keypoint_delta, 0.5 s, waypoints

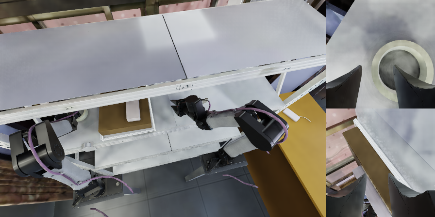R 60 732 437, -39 52 76, 10 84 -53, 33. L -530 764 382, -58 55 61, 74 4 67, 48. Camera 813, 0 88 48, 100 0 0

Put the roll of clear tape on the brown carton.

R501500500498504497498496502 L490491507504493508496494503
